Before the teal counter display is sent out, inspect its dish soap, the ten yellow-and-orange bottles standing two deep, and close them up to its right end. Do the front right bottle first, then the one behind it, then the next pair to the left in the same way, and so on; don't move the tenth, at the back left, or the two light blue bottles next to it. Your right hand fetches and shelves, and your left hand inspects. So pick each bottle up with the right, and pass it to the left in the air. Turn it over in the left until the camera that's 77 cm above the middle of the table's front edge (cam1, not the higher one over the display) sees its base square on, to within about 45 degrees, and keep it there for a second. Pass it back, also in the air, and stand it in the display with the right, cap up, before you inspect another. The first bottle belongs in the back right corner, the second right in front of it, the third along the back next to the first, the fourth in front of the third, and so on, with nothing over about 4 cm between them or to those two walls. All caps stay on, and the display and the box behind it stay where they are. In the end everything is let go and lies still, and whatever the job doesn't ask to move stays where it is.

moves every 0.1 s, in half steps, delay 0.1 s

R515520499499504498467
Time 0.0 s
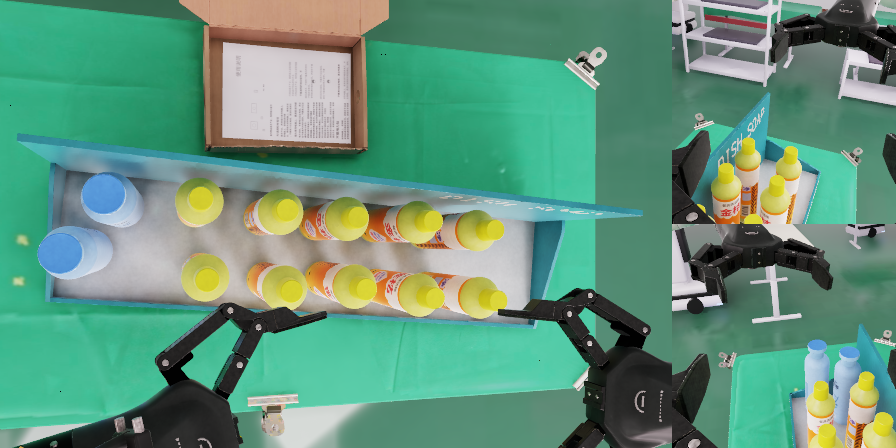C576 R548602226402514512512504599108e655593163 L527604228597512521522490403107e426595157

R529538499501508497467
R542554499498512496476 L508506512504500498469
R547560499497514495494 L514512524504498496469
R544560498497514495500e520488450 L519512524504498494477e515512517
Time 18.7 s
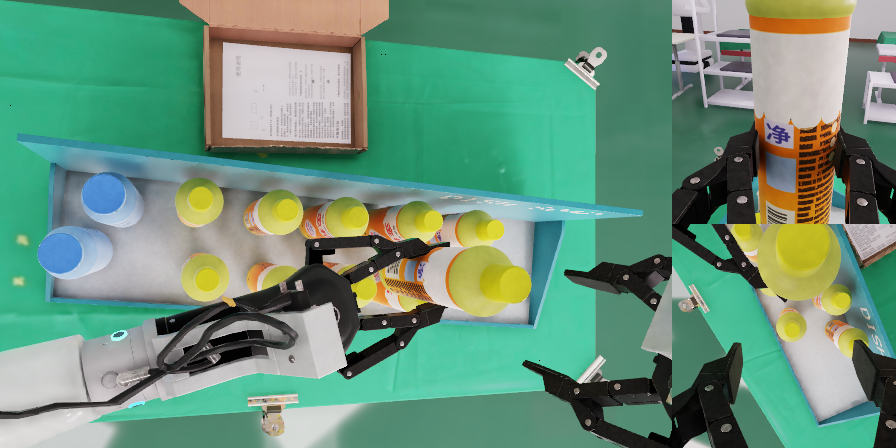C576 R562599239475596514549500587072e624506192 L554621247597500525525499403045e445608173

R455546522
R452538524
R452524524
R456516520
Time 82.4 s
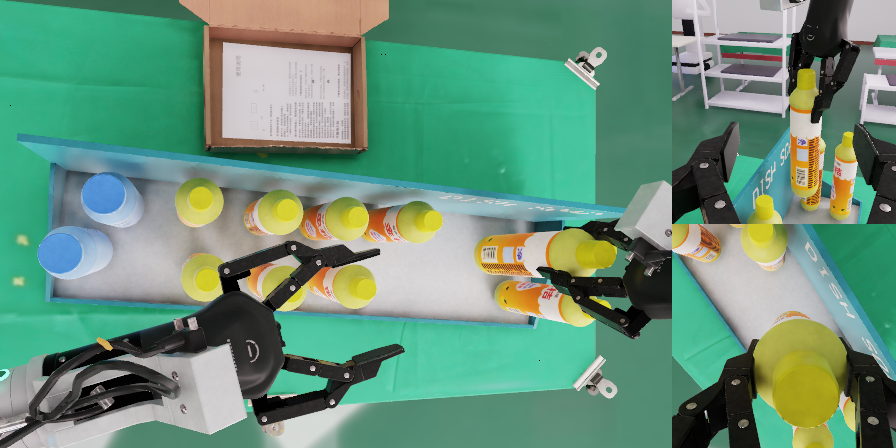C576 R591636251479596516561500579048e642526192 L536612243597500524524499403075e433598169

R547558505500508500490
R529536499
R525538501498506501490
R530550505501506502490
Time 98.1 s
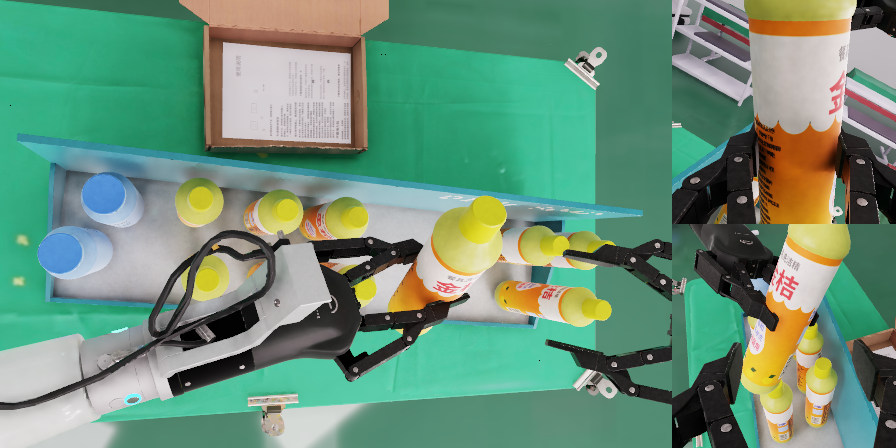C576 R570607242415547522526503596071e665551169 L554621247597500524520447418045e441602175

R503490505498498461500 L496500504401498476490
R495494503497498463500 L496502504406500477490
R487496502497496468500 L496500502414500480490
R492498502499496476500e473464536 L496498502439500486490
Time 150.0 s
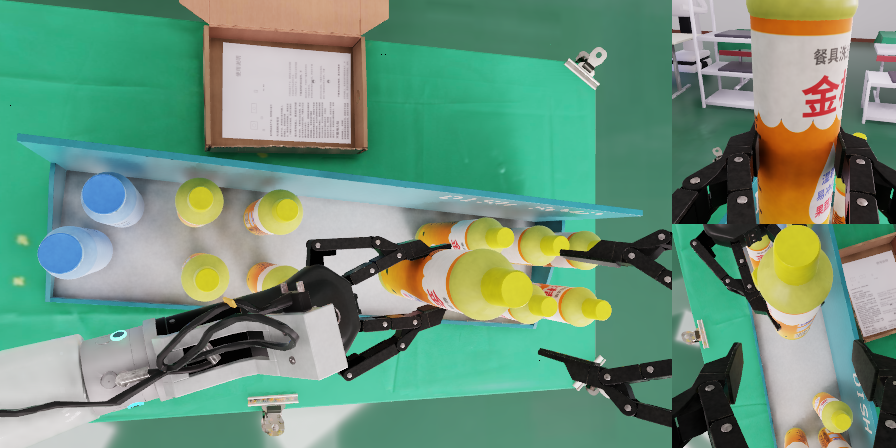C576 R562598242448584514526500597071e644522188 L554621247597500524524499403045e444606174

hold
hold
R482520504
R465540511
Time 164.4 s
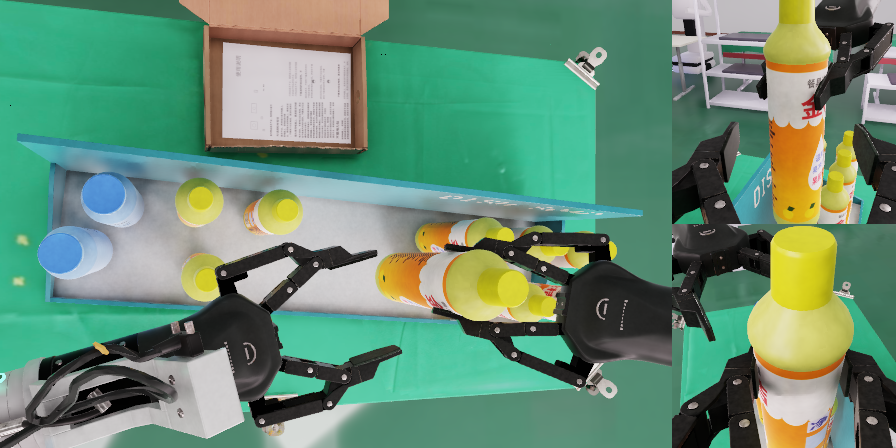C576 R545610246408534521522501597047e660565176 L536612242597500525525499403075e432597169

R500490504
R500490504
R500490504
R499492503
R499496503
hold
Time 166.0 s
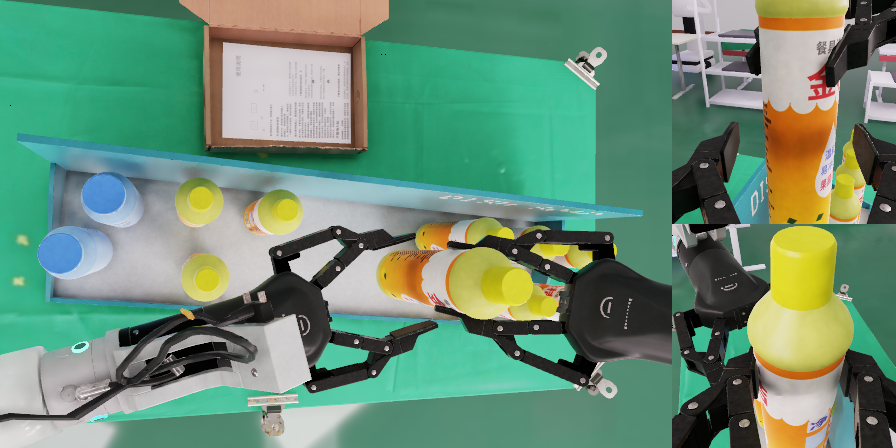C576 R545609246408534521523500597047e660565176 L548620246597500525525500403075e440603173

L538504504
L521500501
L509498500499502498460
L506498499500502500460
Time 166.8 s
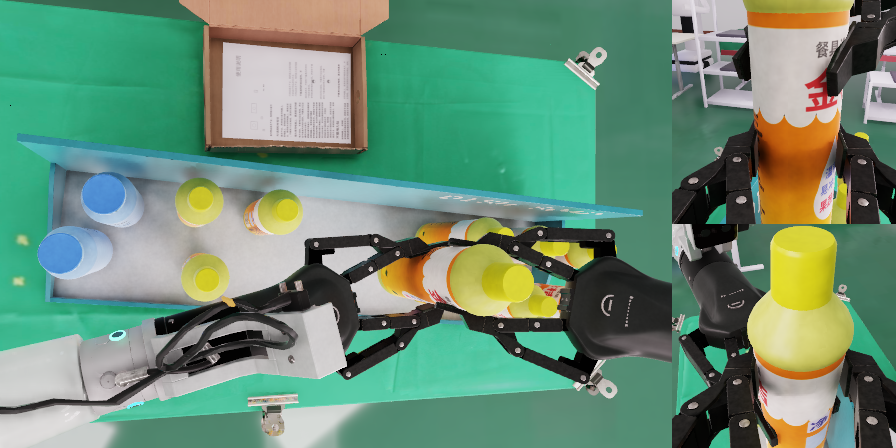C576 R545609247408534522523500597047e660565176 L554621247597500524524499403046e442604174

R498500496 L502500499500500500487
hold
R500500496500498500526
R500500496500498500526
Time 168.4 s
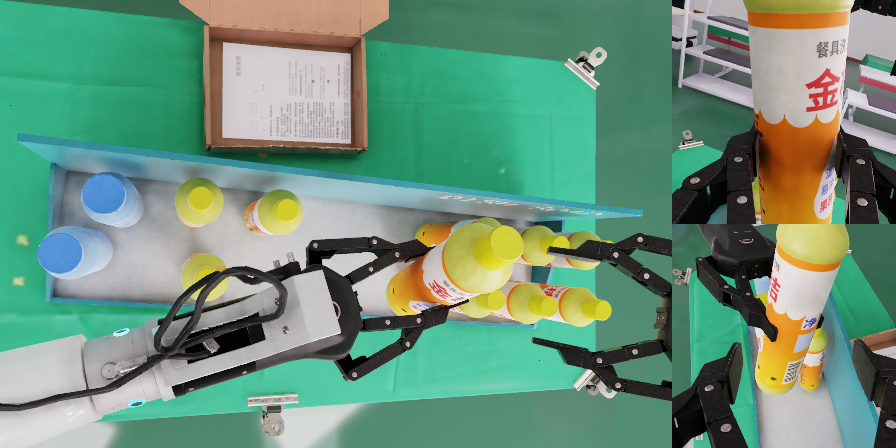C576 R567607243414548519522501597072e663556173 L554621247597500524523474406045e442604175

R528504502493500468500 L498502501406500477490
R514492506501498479500 L496500502445500487490
R509492504500500478500 L496500504445498487490
R514506497493502468500 L497502504409500478490
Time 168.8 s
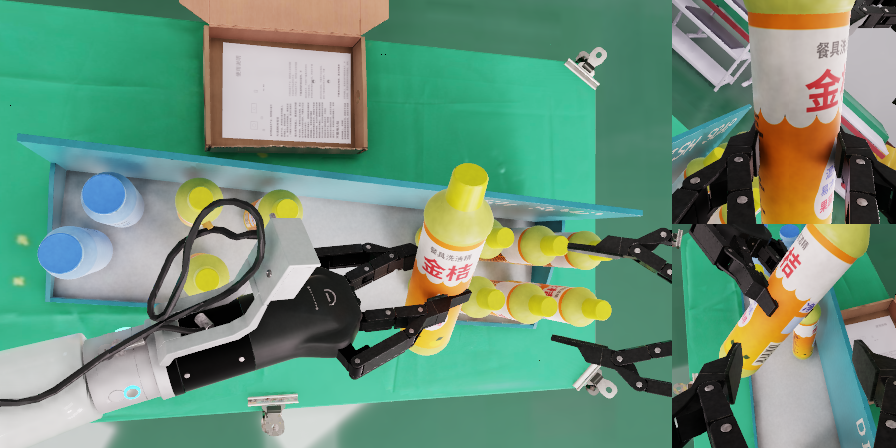C576 R570607243423562517523501597072e661549176 L554621247597500524517430431045e441602176

R504494500496498466500 L496504502399500477490
R501496502496500464500 L497498504398500475490
R497498499495498462500 L496498502398500475490
R495498498495498462500 L496500502399500477490
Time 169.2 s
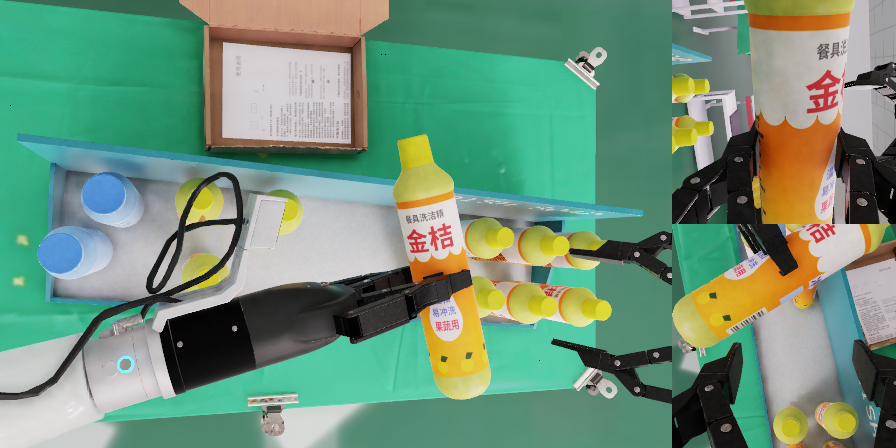C576 R571607241440579514525502597072e654538183 L555621246597500524500400501045e440599177

R493498499496500466500 L496500504399498477490
R493498499496498469500e426420535 L497498504399498477490
R495500498495498471500e423424529 L496500502413500478490
R493496504496500475500 L495500503428500482490e499496503
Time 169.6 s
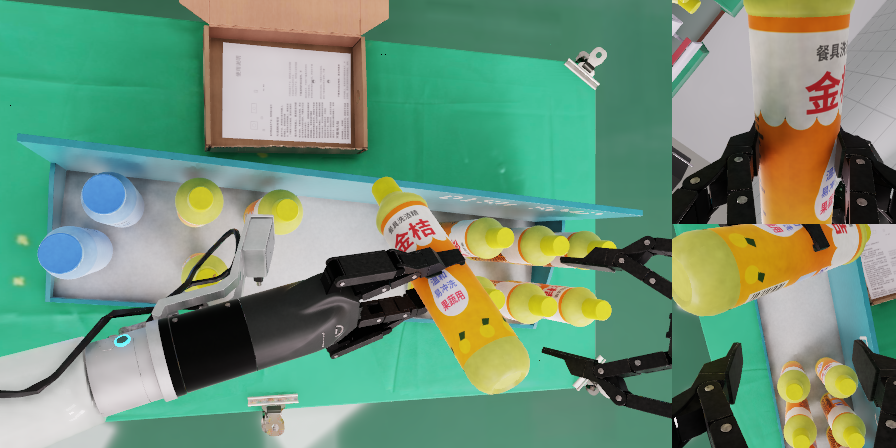C576 R570608240460591509526501597072e642525192 L555621246597500524483431570045e438596179

R496498502499500485500 L499500503462500492490
R502502504499500494500 L501502497493500499490
R507502505 L500504496
R507502505 L497504499
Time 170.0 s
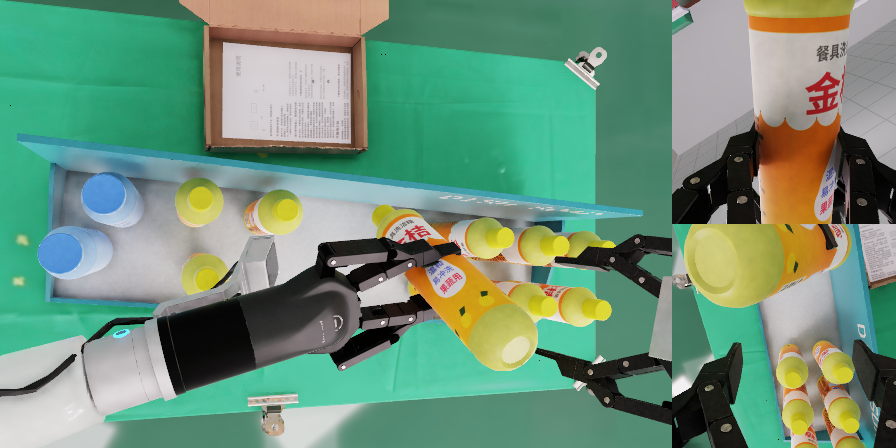C576 R568607240467594508525500597072e634518195 L555621246597500524479451584045e438596179

R508504503 L497504499
R508504503 L497504499
R505502502
hold
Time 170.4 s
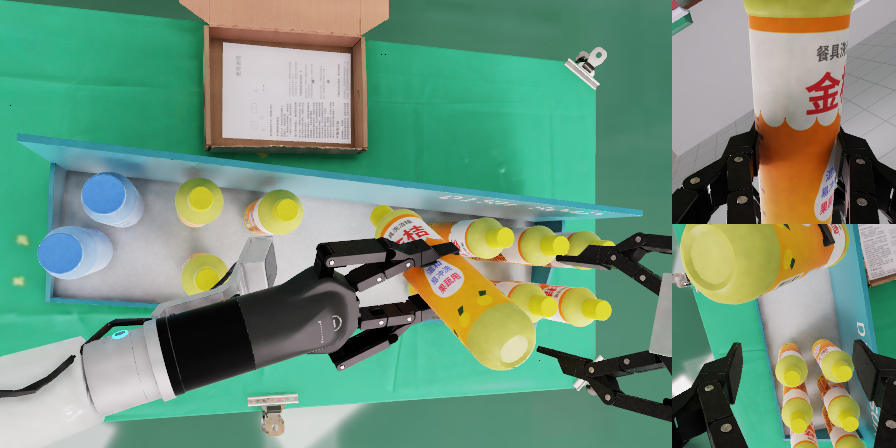C576 R569607240468594508525500597072e633518195 L554621246597500524479451585045e438596179

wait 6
L500500500530500507490
L500500500563500515490
R498498501 L502500499584500521490
R497498499500502500500e496478488 L506502495597502525490
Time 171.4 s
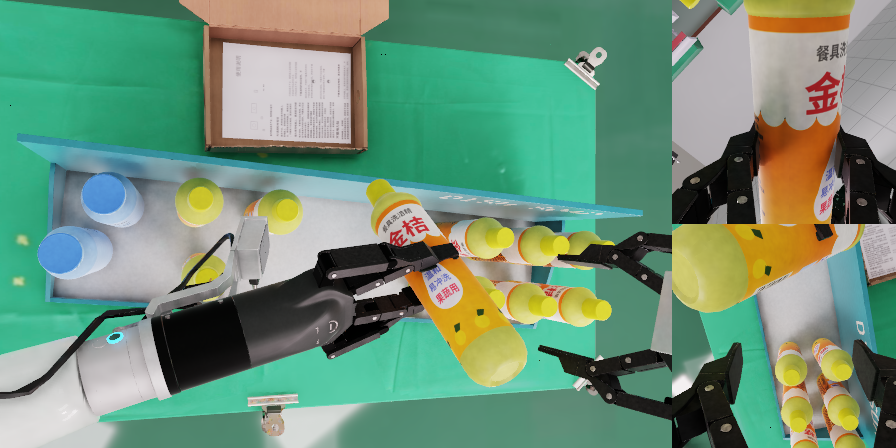C576 R569607240468594508526500597072e633518195 L553621247597500525484424563045e438597178

R494494496501508497500e490468485 L505502497602502525490
R488484499503510496500 L505502497602502525490
R481478498500512496500 L507502496599500524490
R480478496499516494500 L506502495601500523490
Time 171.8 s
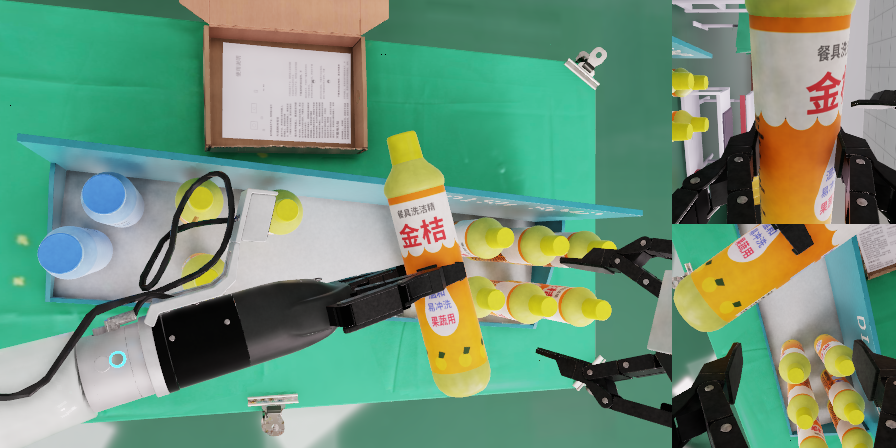C576 R568606240470595510532501595072e632513193 L553621248597501525503401490045e440600177

R479476493499516494500 L506502495597502523490
R481478494500514496500 L506502495582502522490
R487484496500510496500e476470487 L505500497559500515490
R489488496500508496500e477474489 L505500497553500512490
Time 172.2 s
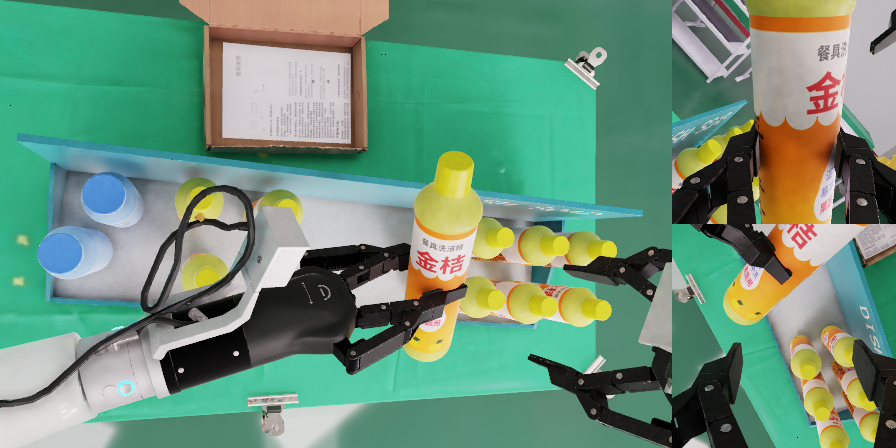C576 R565602239475596512544501590072e626508192 L553621247597501524518431430045e441603175

R487486497501510497500 L504502498558500514490
R486486498499508498500 L505500497559500515490
R490490498499506498500 L505498497544502512490
R492492497499506498500 L504500500548502512490e513514498
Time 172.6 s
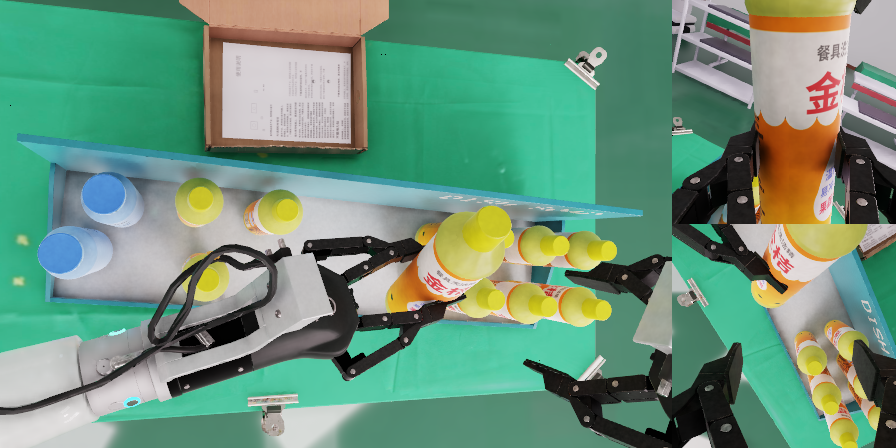C576 R563600238477597512550500587072e622504191 L554621247597501524523467408045e442604174

R491490496499506498500 L504498503565500514490e513516496
R492492497 L508498498538500508490
R496496500 L506502495507500501490
hold
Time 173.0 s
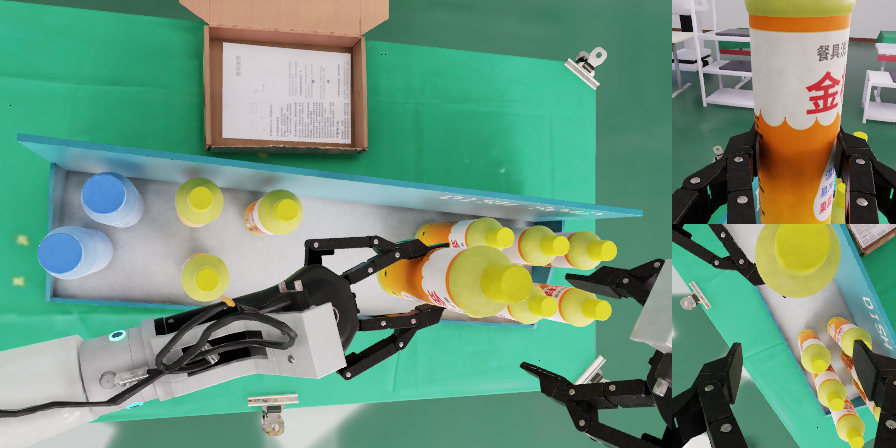C576 R562599238479597513553501585072e620503191 L554621247597501524524499403045e443606174

hold
L502498504
L502498504
hold
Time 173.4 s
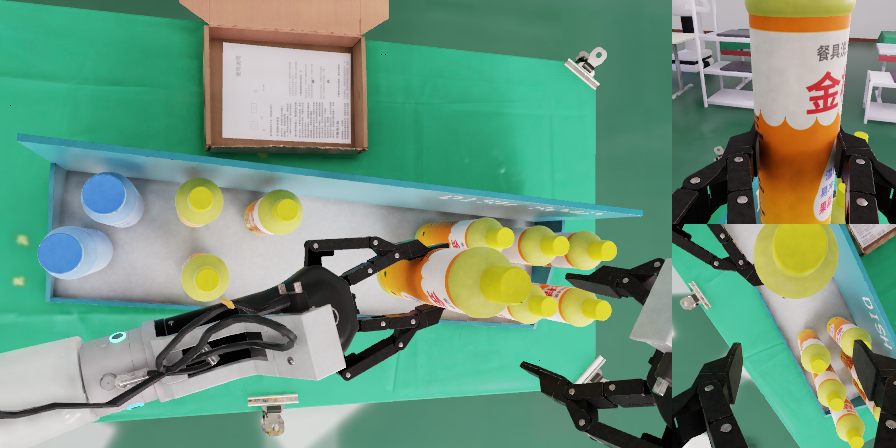C576 R562599238479597513553500585072e620503191 L554621247597500525525499403045e443606173

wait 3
R485520510
R470542521
R459546525
R452538529
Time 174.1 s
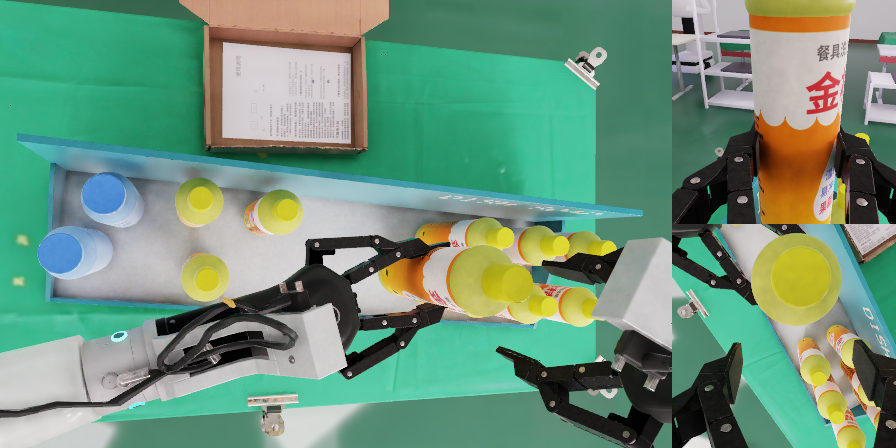C576 R558603241478597513553500585072e617505193 L554621247597500525525499403045e444606173

R453526528
R460520522
R473510513
R487506506
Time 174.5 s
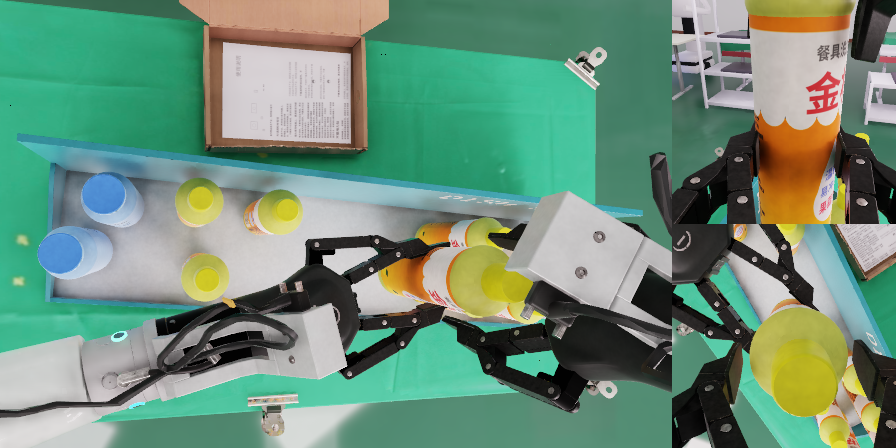C576 R550607246478597513553500585072e609507198 L554621247597500525525499403045e444606173

R496504502500500500460
R497504499500500500460
R500502500500500500472
R500502500500500500483
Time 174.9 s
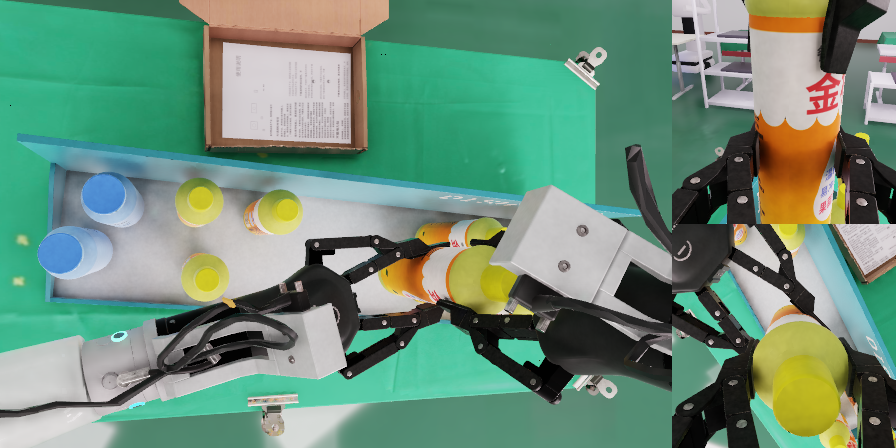C576 R549608247479597513553500585050e608508199 L554621247597500525525499403045e444606173

R500502500500500500484
R500502500500500500484
hold
L499498498500502500532
L499498498500502500532
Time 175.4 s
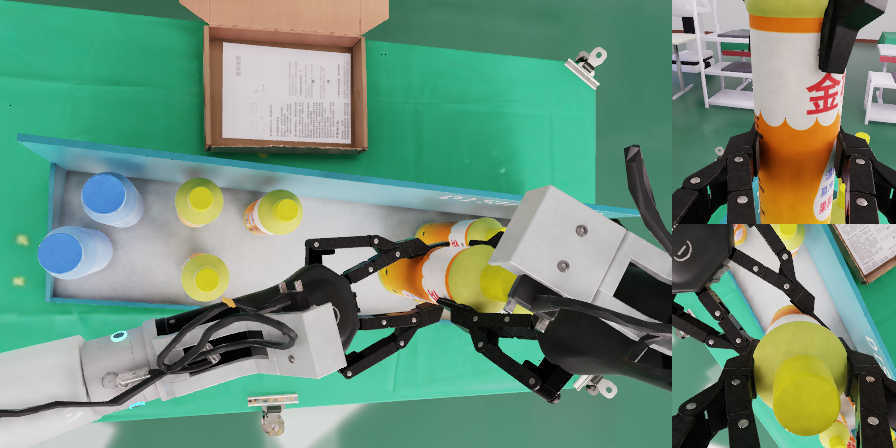C576 R548608246479597513553500585049e608508199 L554621247597500525525499403048e444606173

L492502497500500500524
R497496504 L482512495499500503507
R506512504500502500490 L454510489
R516530505500504500490 L431508487
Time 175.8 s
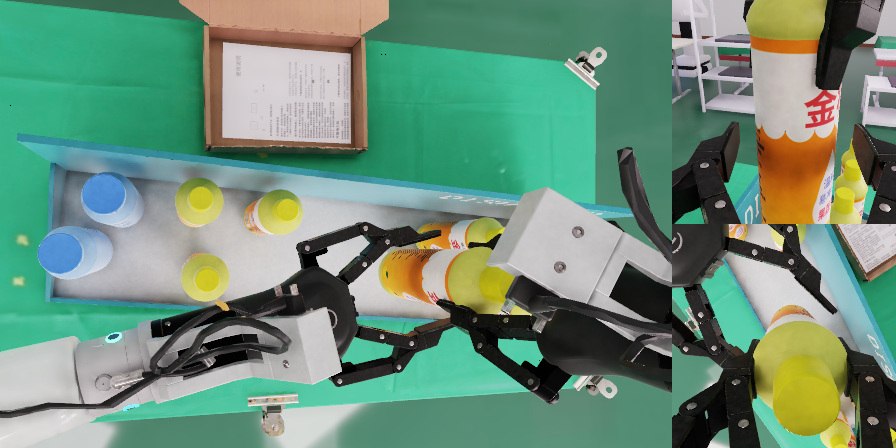C576 R549609246479597513553500585048e608508199 L552619246597499524524499403075e443606173

R517532503500506500490 L437510489
R519542506500508500490 L448488490
R521552512499508498490e521532516 L450464489
R529562513498510496490e520538522 L446456491
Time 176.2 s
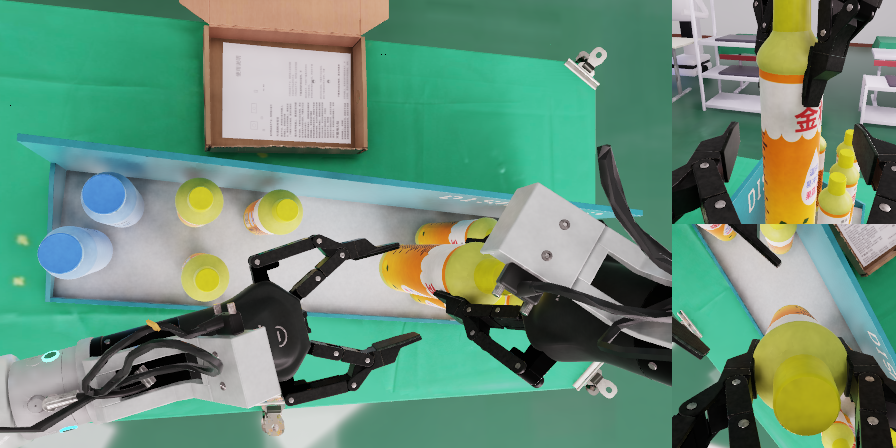C576 R552617248480597514557500582048e611511200 L542616244597499524524499403075e438603171

R523566511497510499490 L462480496
R521568512497510499490 L482500500
R525568514496510497490 L495508498
R522568513496510497490 L496510500
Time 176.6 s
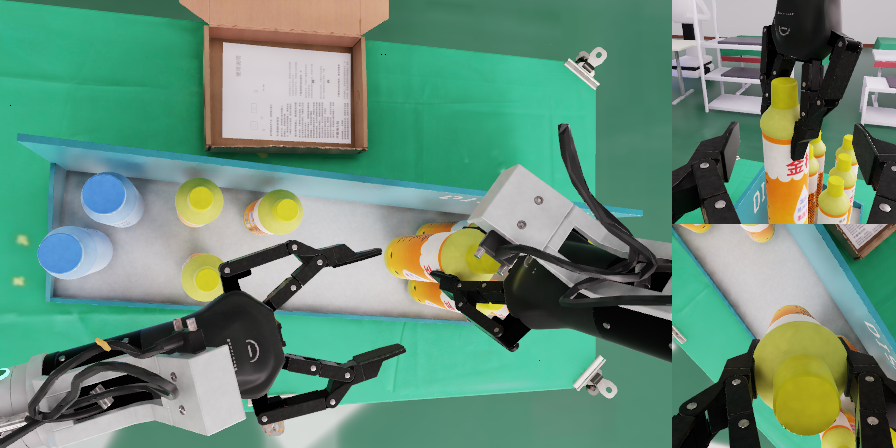C576 R557630251483598514563500578048e614518204 L536611243597499524524500403075e434599169

R521570514496512497490 L496510500
R521570514496510497490 L496510500
R520570513496510497490e502554521 L497508499
R520570513496510497490e505556520 L497506499
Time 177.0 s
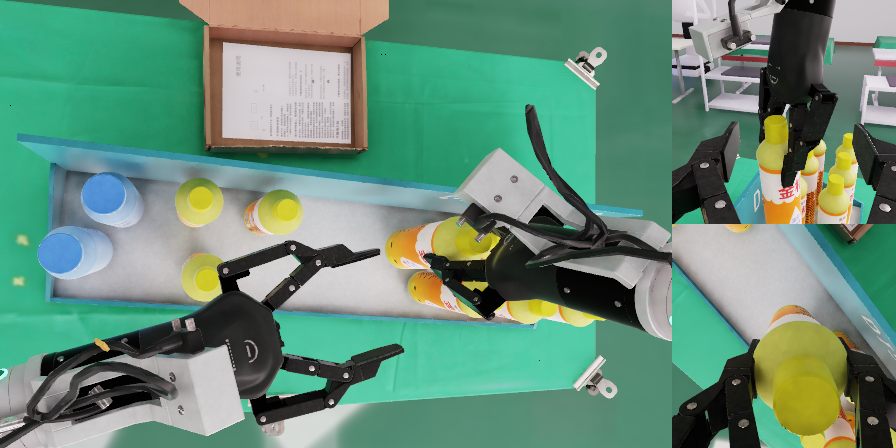C576 R562643254486598513569500572048e614525208 L536612243597499524524500403075e434599169

R520572508496510497490
R523572506500510500490
R522570505501508502490
R523570502501508502490 Le493490499
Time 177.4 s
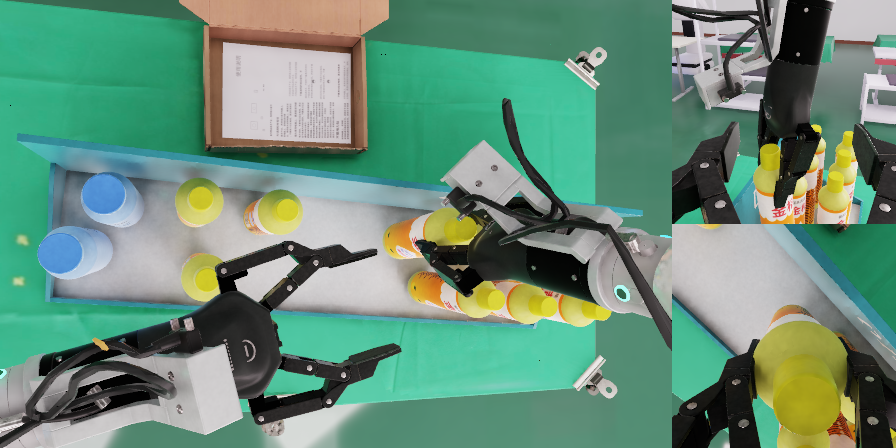C576 R566657257488598514574500567048e615535211 L536612243597500524524499403075e434599169

R522566500504508504490 Le493490499
R516556496508504507490e551542490 L498496505
R515544495508504507490e550538488
R512532496505504506490
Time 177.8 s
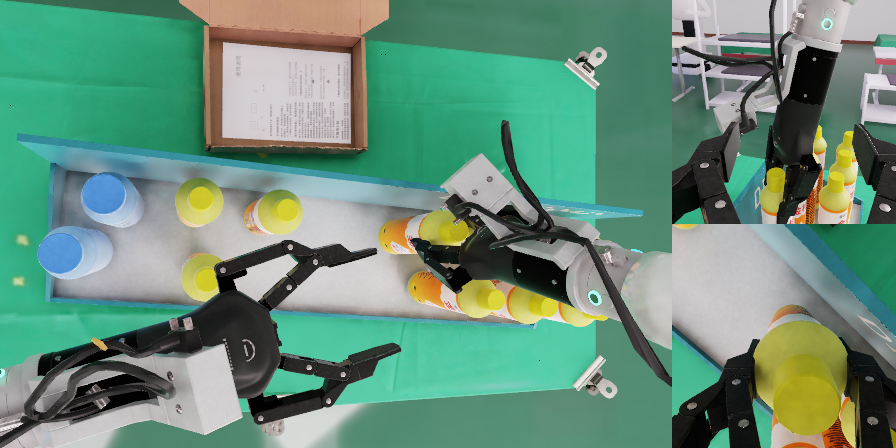C576 R570669257486597519578499563048e621542210 L536612243597500524524500403075e433598169

R505526497
R503524501
R500520500
R500516500
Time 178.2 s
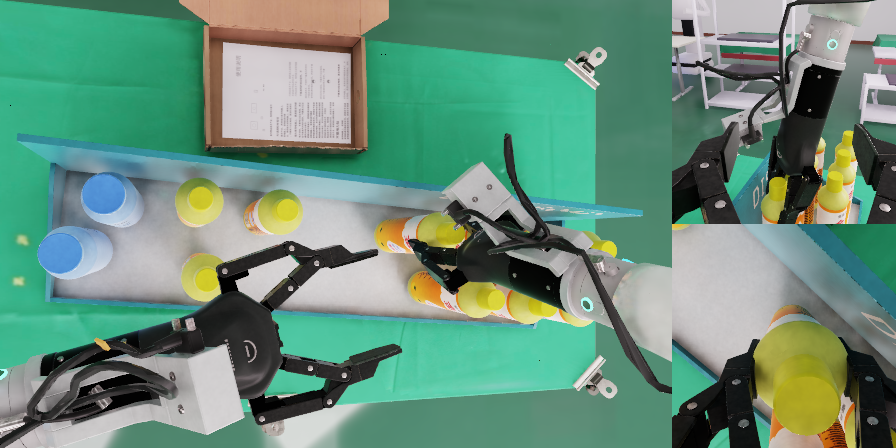C576 R571675257484597520578500562048e625546209 L536612243597500524524499403075e433598169

R497516499
R496516500
R497516499
R498510501
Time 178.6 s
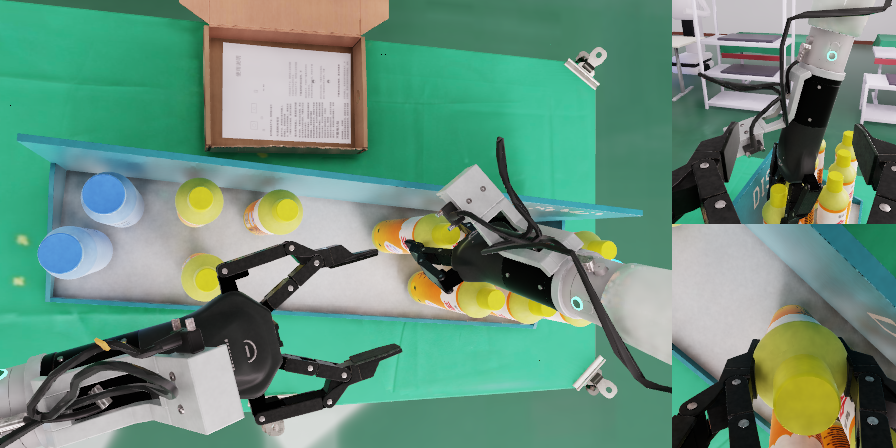C576 R571678257484597520579500562048e625548210 L536612243597500524524499403075e433598169

R498504501
hold
hold
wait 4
R500500500500498500518
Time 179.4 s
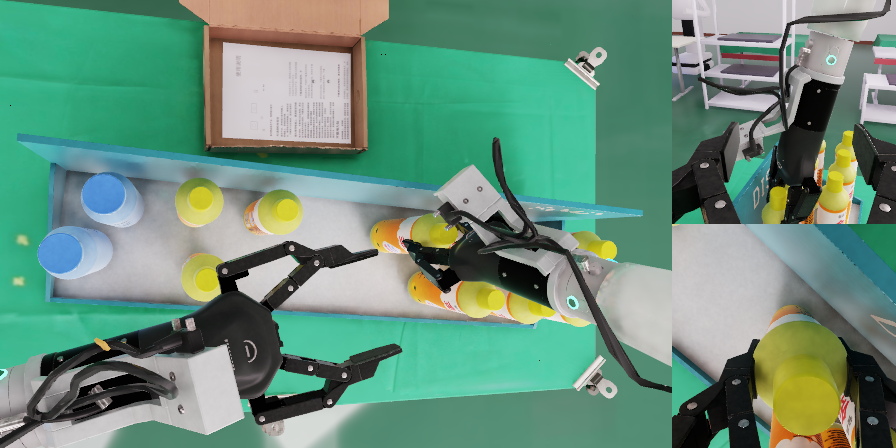C576 R571679257484597520578500562048e625549210 L536612243597500524524499403075e433598169

R500498500500500500518
R499494498500502500514
R501492497
R506476495
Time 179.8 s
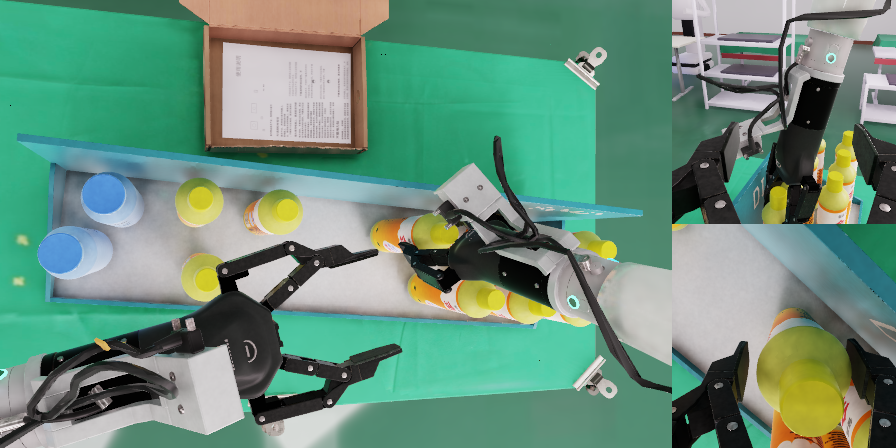C576 R571678257483596521578500562064e625548210 L536612243597500524524499403075e433598169

R509458491
R506428495493490495500
R505408497488480488500
R495402512496474497500
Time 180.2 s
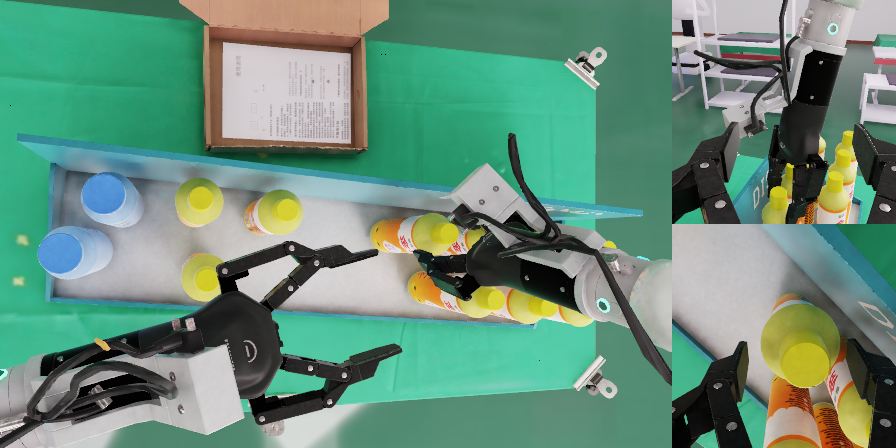C576 R572667255486598516574500567064e625543209 L536612243597500524524499403075e433598169

R490410512505468506500e530478483
R499440516512474516500e565502470
R497466521515478521500
R495486518515482526500
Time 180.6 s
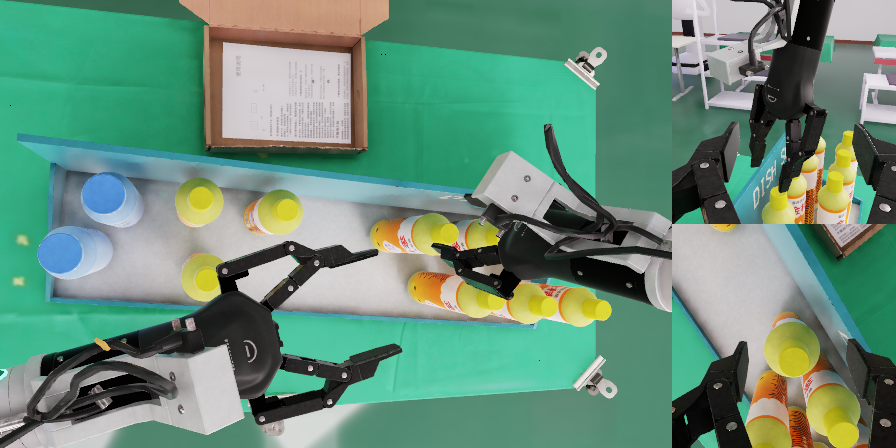C576 R569651259476595518557499582064e630539205 L536612243597500524524499403075e433598169

R487494515515486530500
R487504511515490530500
R486510507514492533500
R479516499512494534500
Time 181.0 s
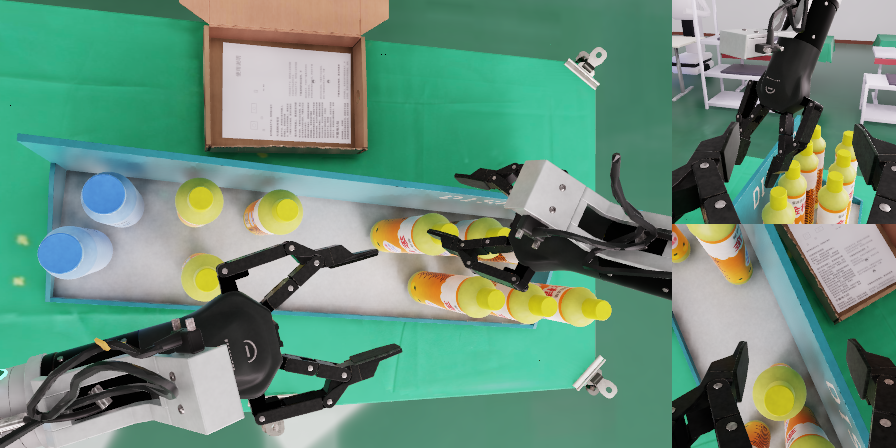C576 R564648264453585526545498589064e644549197 L536612243597500524524499403075e433598169

R479522495511498535500
R471524486511500535511
R471528481509504536511
R464532473511506535507
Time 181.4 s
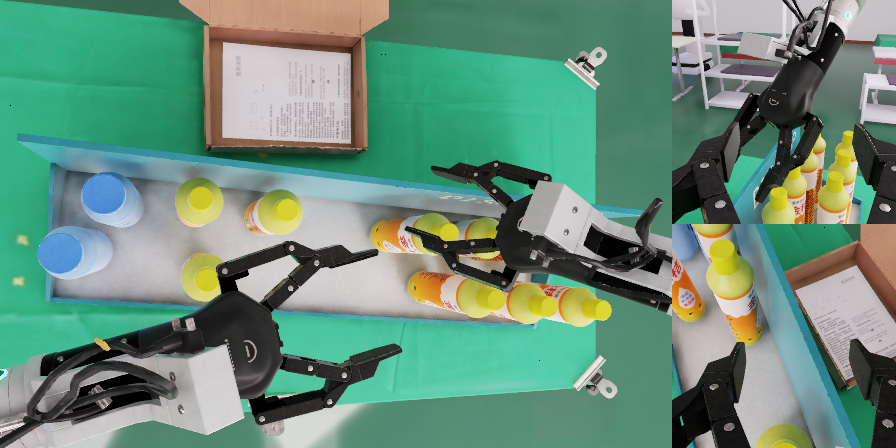C576 R556648265432566533541497591070e653565186 L536612243597500524524499403075e433598169

R462538470509510536500
R455542460508510534500
R450546458506514535500
R440550452505516533500
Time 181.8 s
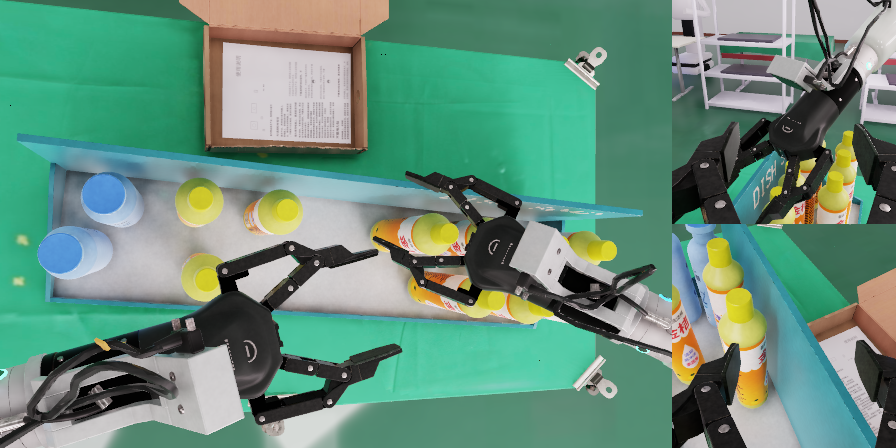C576 R547651263421542544547495588074e654587172 L536612243597500524524499403075e433598169

R438554448504520531500
R441558449504526527500
R446562451503530523500
R462542459497518517500
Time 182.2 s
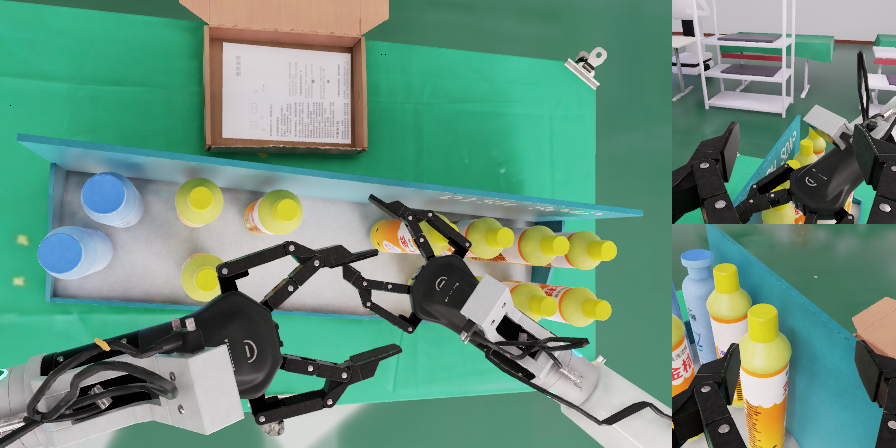C576 R538658258423523560561495579074e642611153 L536612243597500524524499403075e433598169

R473538469496518513500
R487530487503522505500
R478538478497520508500
R482526482498514505500
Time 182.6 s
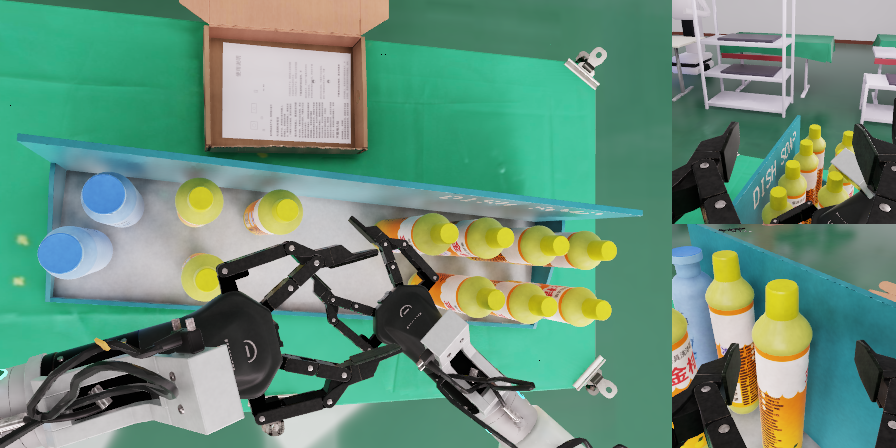C576 R534666254432518571572498570074e627623136 L536612243597500524524499403075e433598169

R486518485497514504500
R488514486498516501500
R488514484496514502500
R488512486497512504500
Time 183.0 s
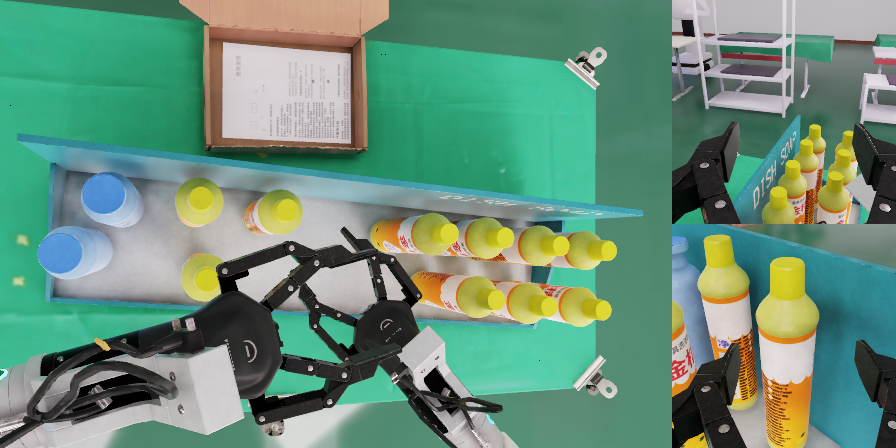C576 R533670252440518578579499561074e615626126 L536612243597500524524499403075e433598169

R494508492499508503500
R492508488496510502500
R494506487496514497500
R490504485496512500500
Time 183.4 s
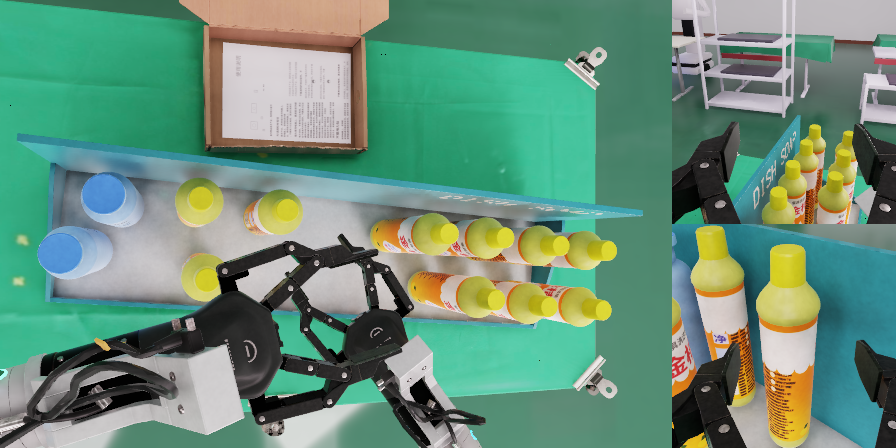C576 R532672251446519582584498555074e607626121 L536612243597500524524499403075e433598169

R490502489496506504500
R497502495
R496500497
R496500497
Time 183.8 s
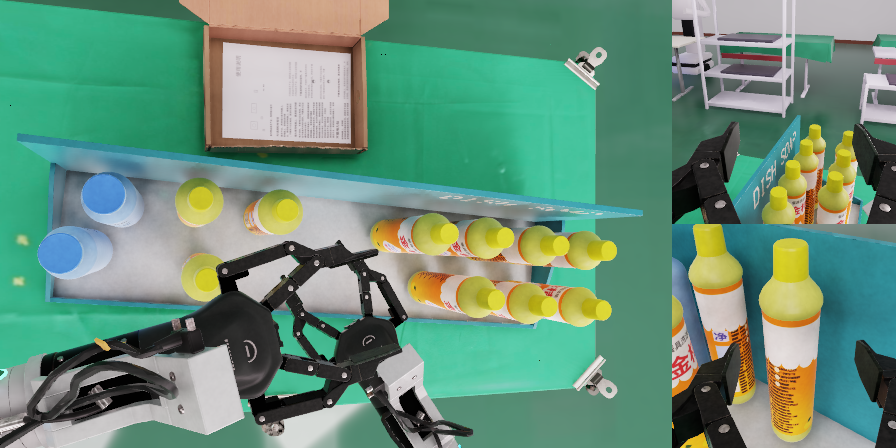C576 R531672249450520584586500551074e605626118 L536612243597500524524499403075e433598169

R496498497
hold
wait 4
R487514522
R473530545
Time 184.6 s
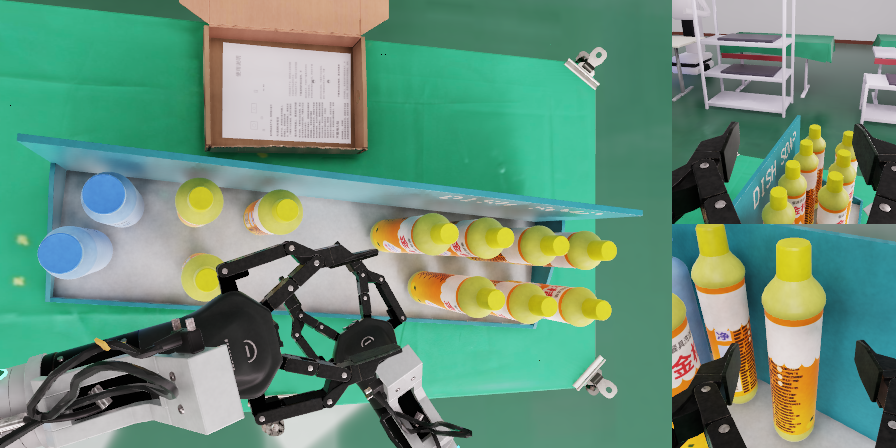C576 R530673249450520584586499552074e605626119 L536612243597500524524499403075e433598169

R480520541
R479508548
R469514555
R478508546
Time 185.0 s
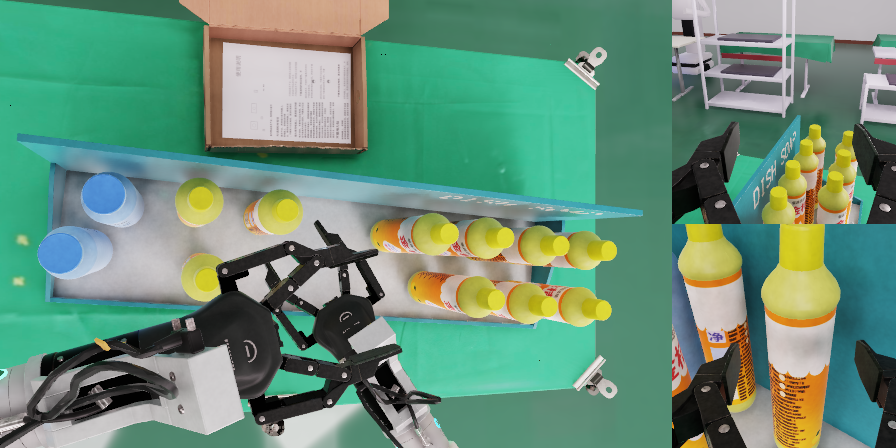C576 R525679257450521584586499552074e604629130 L536612243597500524524499403075e433598169

R482496545
R476502546
R482500536
R495492525
